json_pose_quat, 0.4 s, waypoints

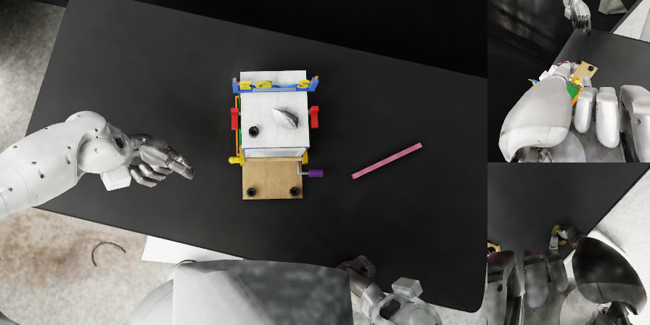R 211 -239 13, 57 -12 -81, -18 -98 2, 9, tips -41 -85 193, -39 -99 192, -24 -78 96, -5 -82 91, 16 -87 80. L 319 186 151, -33 -93 -18, 13 14 -98, 27, tips -45 77 196, -44 111 196, -25 77 99, -5 79 94, 14 83 85. Camera 245 48 1012, 15 4 -99, 24 -97 0
{"right": {"position": [0.211, -0.239, 0.013], "rotation": [0.038, 0.948, -0.083, 0.304], "gripper": 0.009, "thumb": [-0.041, -0.085, 0.193], "index": [-0.039, -0.099, 0.192], "middle": [-0.024, -0.078, 0.096], "ring": [-0.005, -0.082, 0.091], "little": [0.016, -0.087, 0.080]}, "left": {"position": [0.319, 0.186, 0.151], "rotation": [0.087, -0.160, -0.751, 0.635], "gripper": 0.027, "thumb": [-0.045, 0.077, 0.196], "index": [-0.044, 0.111, 0.196], "middle": [-0.025, 0.077, 0.099], "ring": [-0.005, 0.079, 0.094], "little": [0.014, 0.083, 0.085]}}

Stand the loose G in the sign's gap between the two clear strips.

{"right": {"position": [0.211, -0.239, 0.009], "rotation": [0.037, 0.948, -0.083, 0.305], "index": [-0.039, -0.100, 0.193]}, "left": {"position": [0.320, 0.186, 0.151], "gripper": 0.028, "index": [-0.044, 0.110, 0.196]}}
